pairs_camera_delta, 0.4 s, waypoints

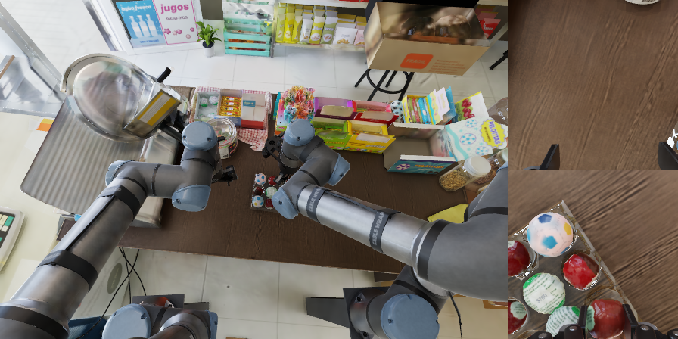R 114 33 972, -2 43 90, 65 -68 34, 34. L -130 58 873, -2 43 90, 97 -23 13, 88. Camera 939, 2 -43 -90

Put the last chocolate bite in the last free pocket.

R: position x=+1 y=+1 z=+0 rotation rx=+0.0 ry=+0.1 rz=+0.1 grip=+15 | L: position x=+0 y=+0 z=+0 rotation rx=+0.0 ry=+0.0 rz=+0.1 grip=+1
